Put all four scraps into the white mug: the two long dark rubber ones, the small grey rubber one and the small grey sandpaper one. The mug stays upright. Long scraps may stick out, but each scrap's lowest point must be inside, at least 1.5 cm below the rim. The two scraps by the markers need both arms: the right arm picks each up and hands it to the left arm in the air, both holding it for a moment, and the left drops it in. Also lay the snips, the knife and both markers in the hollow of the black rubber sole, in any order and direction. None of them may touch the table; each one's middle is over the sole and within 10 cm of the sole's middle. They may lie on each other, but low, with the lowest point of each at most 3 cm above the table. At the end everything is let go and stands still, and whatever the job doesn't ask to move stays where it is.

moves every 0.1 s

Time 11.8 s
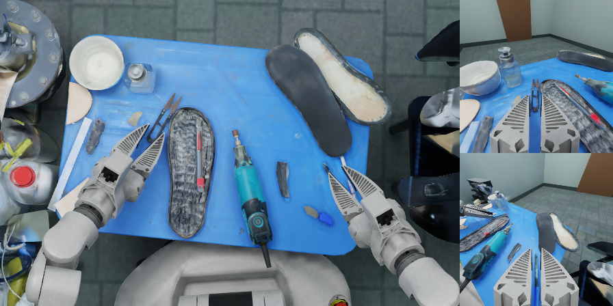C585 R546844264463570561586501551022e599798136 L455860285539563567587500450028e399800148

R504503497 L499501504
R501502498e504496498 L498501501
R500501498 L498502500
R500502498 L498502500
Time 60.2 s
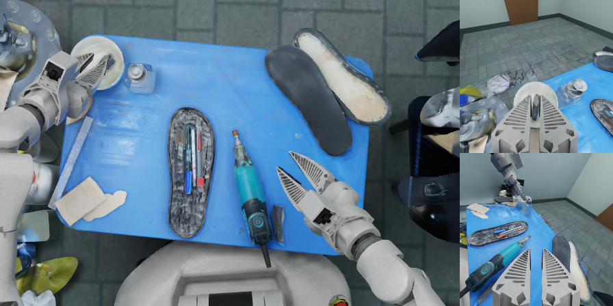C585 R521834267454566560562475575030e603795149 L427847319531576557587501451021e393774189

R508499438497509508500 L506461461509509494500
R507503427495509510500 L508474443506511496500
R507502428496510510500 L509485435503511497500
R508501430497511509500 L511490432502511497500
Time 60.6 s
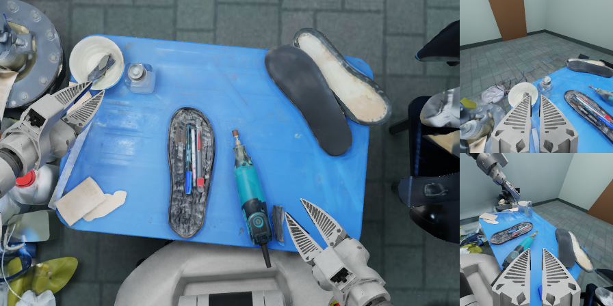C585 R525830243454561565574485566030e597789115 L430832300544568559580501440021e382776168

R509500430497511510500 L511491432502511497500
R506519442497511510500e476424417 L511498441501510498500
R504538454497512510500e478439446 L510503450500508498500
R499553481498509507500 L508507465499506498500
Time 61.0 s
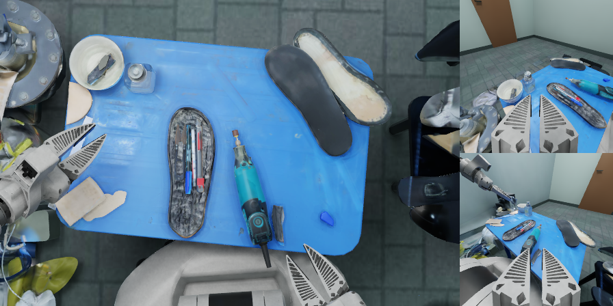C585 R526839224456556571584497554030e588768086 L433829280552564556572501431021e377774150

R496558505499506503500 L507513476499504499500
R496546518501504501500 L504507488
R496534519502503501500 L503503494
R498523514 L502500498
